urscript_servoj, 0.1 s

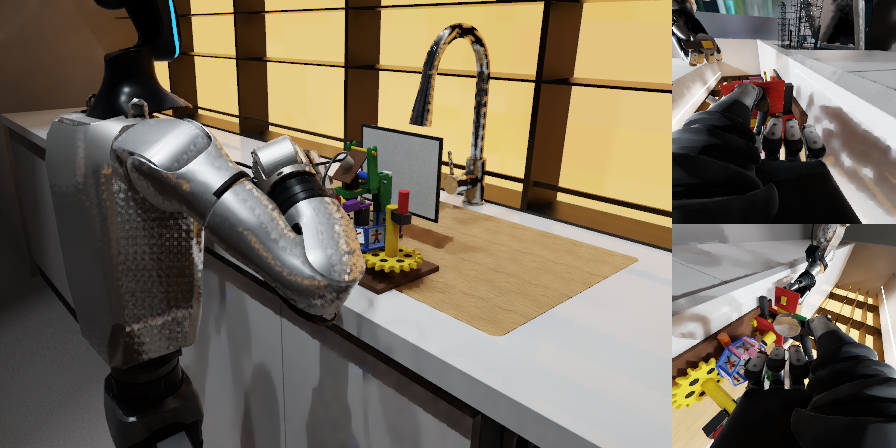R joints -29 -50 18 -58 59 62 -26, 235 9 168, -1 95 -32, -100 1 5, 11, tips -3 -83 139, -3 -109 140, 3 -82 91, 19 -84 92, 32 -91 85. L joints -12 61 -26 21 -48 -25 -47, 273 148 64, -25 -97 2, 94 -24 -23, 14, tips -1 88 136, -1 118 138, 6 89 85, 19 95 85, 32 100 78. Camera -221 -670 378, 60 73 -33, 77 -64 0
servoj([-0.5103, -0.8724, 0.3184, -1.0175, 1.0339, 1.0807, -0.4512]) # right
rq_move(221) # right
set_thumb([-0.003, -0.083, 0.139]) # right
set_index([-0.003, -0.109, 0.140]) # right
set_middle([0.003, -0.082, 0.091]) # right
set_ring([0.019, -0.084, 0.092]) # right
set_little([0.032, -0.091, 0.085]) # right
servoj([-0.2092, 1.0664, -0.4453, 0.3742, -0.8332, -0.4289, -0.8161]) # left
rq_move(212) # left
set_thumb([-0.001, 0.088, 0.136]) # left
set_index([-0.001, 0.118, 0.138]) # left
set_middle([0.006, 0.089, 0.085]) # left
set_ring([0.019, 0.095, 0.085]) # left
set_little([0.032, 0.100, 0.078]) # left

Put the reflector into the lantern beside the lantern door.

servoj([-0.5971, -0.6311, 0.4950, -0.9270, 1.0372, 1.1709, -0.6818]) # right
rq_move(255) # right
rq_move(255) # left
set_index([-0.001, 0.117, 0.138]) # left
set_ring([0.019, 0.095, 0.084]) # left
